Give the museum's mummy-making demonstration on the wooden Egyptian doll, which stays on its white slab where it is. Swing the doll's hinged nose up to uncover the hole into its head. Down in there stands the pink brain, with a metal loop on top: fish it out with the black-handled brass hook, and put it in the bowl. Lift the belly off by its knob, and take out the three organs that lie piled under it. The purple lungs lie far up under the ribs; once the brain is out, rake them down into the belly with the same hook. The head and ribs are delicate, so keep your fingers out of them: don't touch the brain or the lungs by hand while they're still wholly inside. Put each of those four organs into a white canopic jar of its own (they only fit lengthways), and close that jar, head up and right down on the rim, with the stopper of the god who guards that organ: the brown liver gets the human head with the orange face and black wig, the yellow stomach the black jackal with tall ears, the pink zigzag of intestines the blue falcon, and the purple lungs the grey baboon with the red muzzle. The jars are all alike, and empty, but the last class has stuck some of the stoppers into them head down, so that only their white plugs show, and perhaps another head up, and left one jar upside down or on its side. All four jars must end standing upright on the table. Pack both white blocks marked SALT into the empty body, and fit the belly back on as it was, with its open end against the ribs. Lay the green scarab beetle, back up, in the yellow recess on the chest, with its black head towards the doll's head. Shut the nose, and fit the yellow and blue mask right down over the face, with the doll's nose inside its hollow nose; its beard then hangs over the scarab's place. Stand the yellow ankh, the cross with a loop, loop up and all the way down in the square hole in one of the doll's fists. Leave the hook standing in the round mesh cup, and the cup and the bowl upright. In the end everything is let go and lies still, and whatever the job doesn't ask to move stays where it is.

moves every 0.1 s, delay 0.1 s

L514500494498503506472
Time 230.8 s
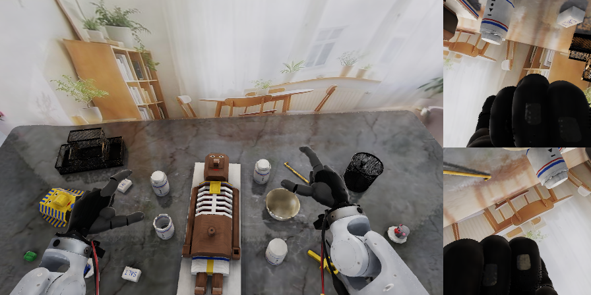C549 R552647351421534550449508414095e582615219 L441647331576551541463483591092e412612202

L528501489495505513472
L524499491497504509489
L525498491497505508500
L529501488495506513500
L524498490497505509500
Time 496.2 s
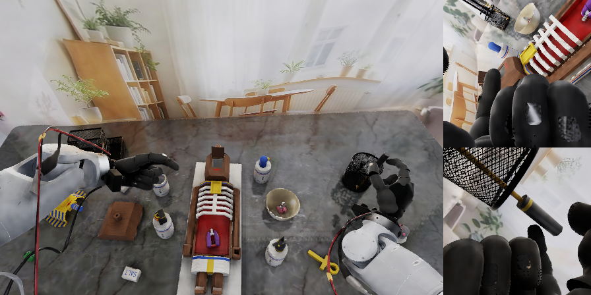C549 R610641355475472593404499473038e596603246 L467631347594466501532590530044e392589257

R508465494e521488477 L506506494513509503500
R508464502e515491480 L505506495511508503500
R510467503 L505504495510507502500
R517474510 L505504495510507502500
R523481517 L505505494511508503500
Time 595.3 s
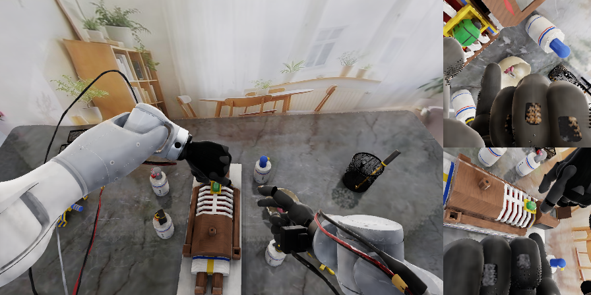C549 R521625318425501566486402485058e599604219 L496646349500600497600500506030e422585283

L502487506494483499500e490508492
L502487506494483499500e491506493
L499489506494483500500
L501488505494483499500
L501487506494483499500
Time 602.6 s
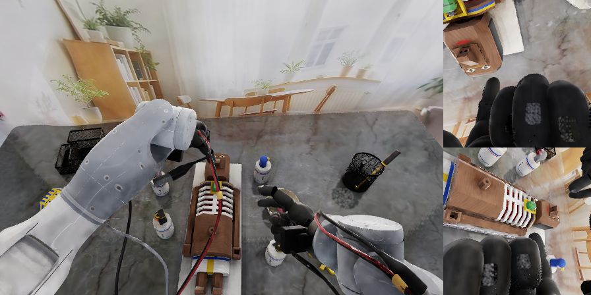C549 R521625318425501566486402485058e599604219 L486636360542586473474541588062e426599274

L464499492504507506500
L464499493504507506500
L463498493504506505500
L463499493504506505500e475501482
L463499493504507506500e476500481
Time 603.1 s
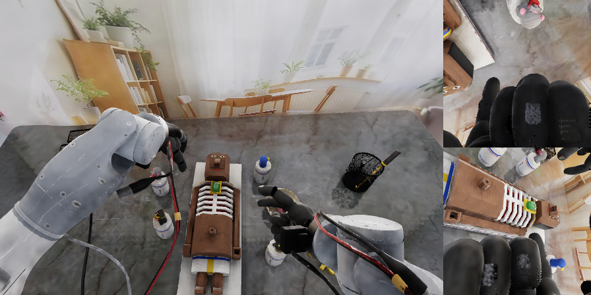C549 R521625318425501566486402485059e599604219 L468636356529592474481532593062e412598268

L464499493504506506500
L463498493504506506500
L464498493504507506500
L463499493504506506500
L463499492504506506500
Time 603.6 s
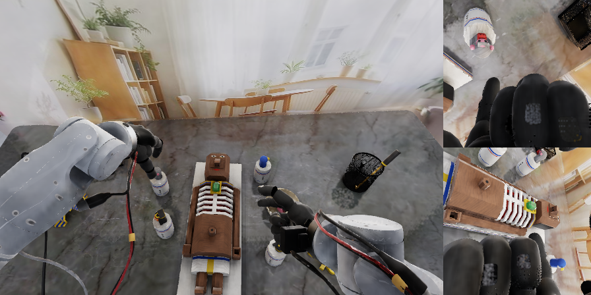C549 R521625318425501566486402485059e599604219 L448636352515597479490523597062e398596257

L463499492504507506500
L463499493504507506500
L463499493504506506500
L463499492504506506500
L463499492504506507500
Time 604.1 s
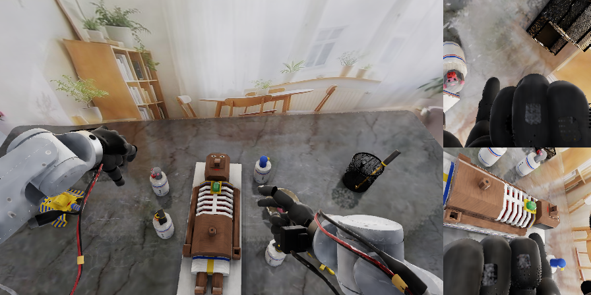C549 R521625318425501566486402485059e599604219 L430636348502599485500515599062e386589247

L462499492504506507500
L463499492504507506500
L462499492504507507500e485482479
L462499492504506507500e487481481
L463504492504506506500
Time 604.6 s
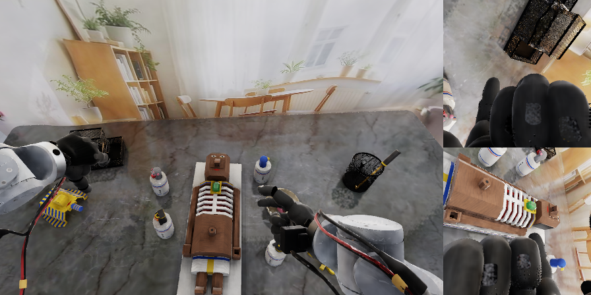C549 R521625318425501566486402485059e599604219 L412636345489599493511508599062e378579237

L462508493504506507500
L465511492503506507500
L469517493503506507500
L471524493503506507500
L474526493502505506500
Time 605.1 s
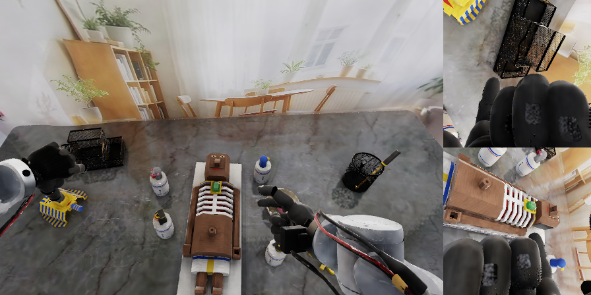C549 R521625318425501566486402485059e599604219 L397639342478598503522502598062e374571231

L482516495501503503500
L486513496501502502500
L486512498502502503500
L486514497501502503500
L490512498501502502500
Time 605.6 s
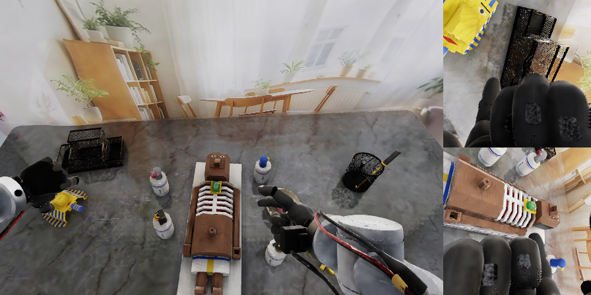C549 R521625318425501566486402485059e599604219 L388649340471595508529501596062e373571229

L491509498501502502500
L493507498
L494506499500501502500
L494506500
L494506500501501501500
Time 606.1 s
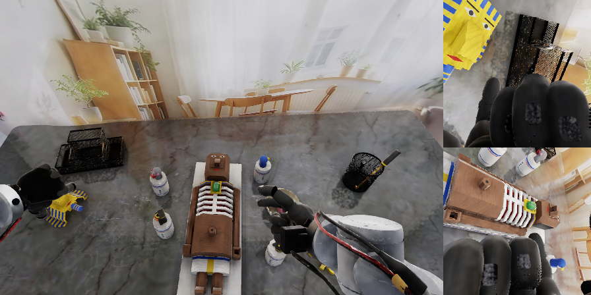C549 R521625318425501566486402485059e599604219 L385653339469594510532501595062e374572229

L494504500
L496503500
L498501500
L500500500
hold
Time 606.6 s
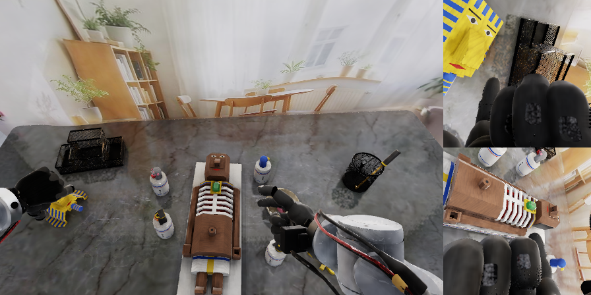C549 R521625318425501566486402485059e599604219 L383655338468594511533500594062e374573229

hold
L505506506501500500480
L509511509501500500480
L510512510500500500492
L504510507500500500490
L501509505500500500489
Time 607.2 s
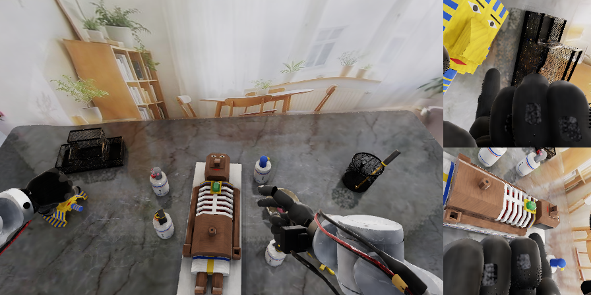C549 R521625318425501566486402485059e599604219 L386658341468594512534500594043e376578231

L500509504
L501507504
L500504503
L499504502
L498505502
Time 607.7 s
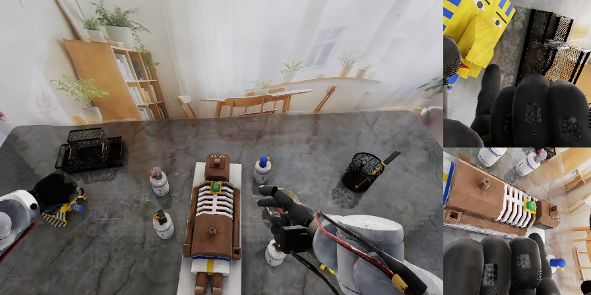C549 R521625318425501566486402485059e599604219 L387663342468594512534500594032e378581232

L498507501
L498504501
L499501501
L499499502
L499499502
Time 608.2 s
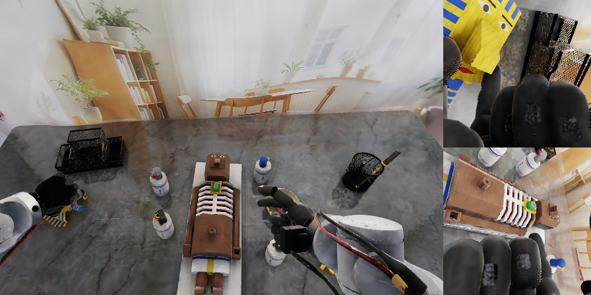C549 R521625318425501566486402485059e599604219 L386665342468594511534500594032e378583233

hold
hold
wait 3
L500500500500500500477
L500500500500500500477
L500500500500500500491
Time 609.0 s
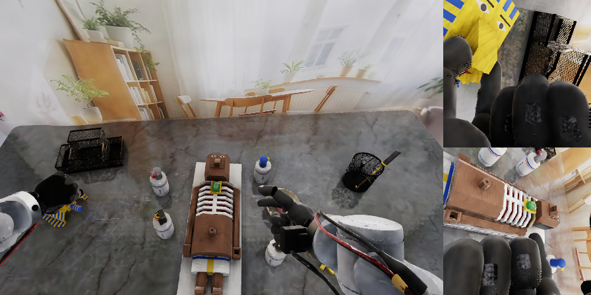C549 R521625318425501566486402485059e599604219 L386665343468594512534500594022e378583233

L500500500500500500491
L500500500500500500491
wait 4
R501499511505504500500 L500493500
R502498522510507501500 L500486500
R500499525511508502500 L501481501
R501499526511509501500 L503480501500501500490
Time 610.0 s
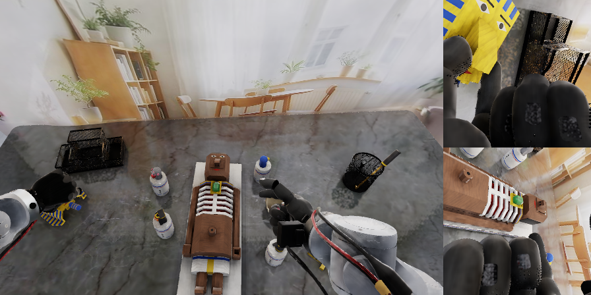C549 R521624322429495570485404478059e598605219 L386662343468594512534500594022e378581233

R500499524510508501500 L512475502500505500490
R499499522509507501500 L519471504501509500490
R499500517507505501500 L518475505501508500490
R499500515506504501500 L518475505501508500490
R500500516507505501500 L522472505501509500490
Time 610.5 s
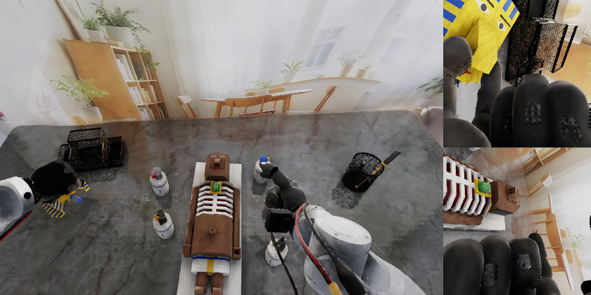C549 R523623334439481577482409464059e593609222 L392652343469594514542500591022e375576232

R500499517507506501500 L525468507501511500490
R499500511504503501500 L516478505501507500490
R498500504 L516479506501507500490
L522476505500509500490
L527469507501511500490
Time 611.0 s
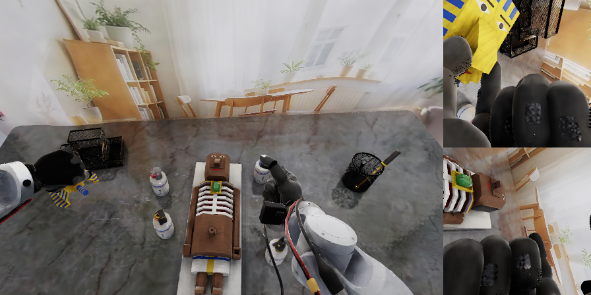C549 R523623340444474579480412457059e589612224 L401641345471594518555501584022e374572233

L517479506502507500490
L521485507502507499490
L529489506500509500490
L536487507500511500490
L537490508501511499490
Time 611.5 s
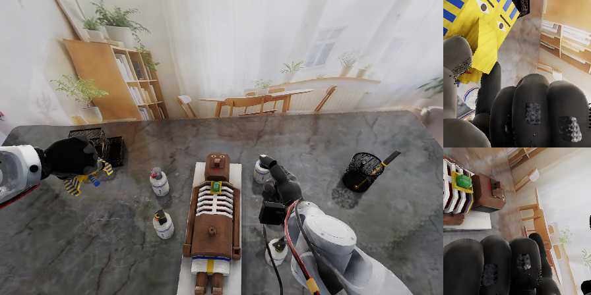C549 R523623340444474579480412457059e589612224 L413632348474594523567501574022e375573236

L537495508501511499490
L537499508500511499490
L524499505500506499490
L524498506500506500490
L530499506500509501490
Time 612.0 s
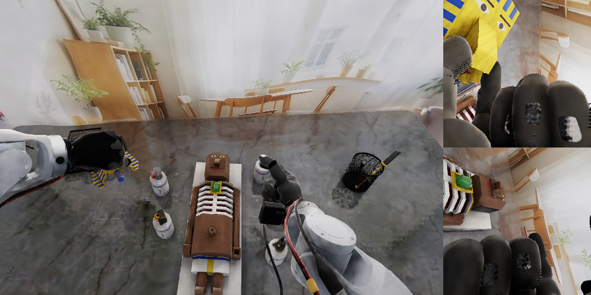C549 R523623340444474579480412457059e589612224 L430630351479594527580500560022e380580244

L539498507500511499490
L524498505500507499490
L524498506501506500490
L529500507500508500490
L539499507500511499490
